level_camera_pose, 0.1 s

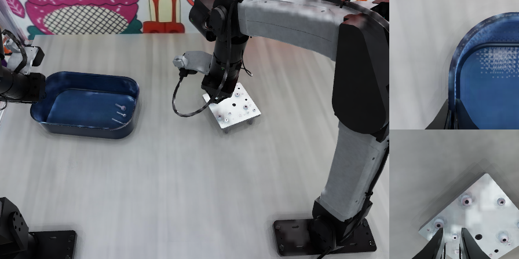R 67 539 432, -7 100 4, 32 -2 95, 15. L -369 585 465, 8 89 46, 100 -5 -8, 4. Camera 636, 2 85 53, 100 -3 0
R517635358493600504532498595015 L408646366508589546600495492004

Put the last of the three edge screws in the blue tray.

R534634358497600501521500598014 L408646366508589546600495492001
